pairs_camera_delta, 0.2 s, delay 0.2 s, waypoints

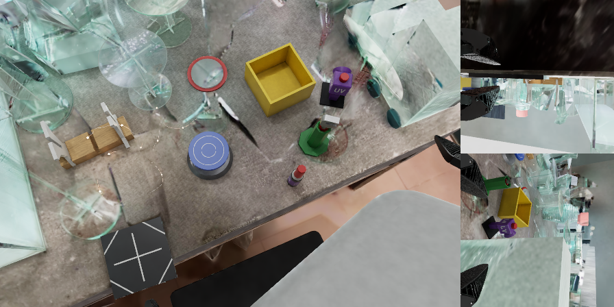R 422 -70 706, -69 -55 47, 69 -69 21, 92. L -170 325 771, -32 -90 30, -1 -31 -95, 31. Camera 836, 0 -30 -95

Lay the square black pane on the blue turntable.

L: position x=-9 y=-26 z=+8 rotation rx=+0.3 ry=-0.1 rz=-0.1 grip=-1
